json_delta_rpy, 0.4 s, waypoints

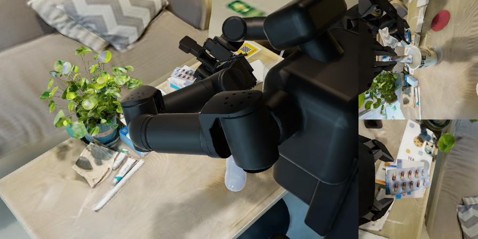R 530 -177 64, 33 8 -94, 23 -97 0, 98. L 395 -48 203, 65 10 -76, -15 99 0, 16. Camera -334 710 1164, 51 -47 -71, -68 -73 0

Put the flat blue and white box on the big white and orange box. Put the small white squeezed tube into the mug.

{"right": {"position": {"x": -0.8, "y": 0.7, "z": -0.9}, "rotation": {"roll": 0.0, "pitch": 0.0, "yaw": 0.1}}, "left": {"position": {"x": 0.2, "y": -0.9, "z": -10.9}, "rotation": {"roll": -0.1, "pitch": 0.2, "yaw": 0.0}, "grip": 0.01}}
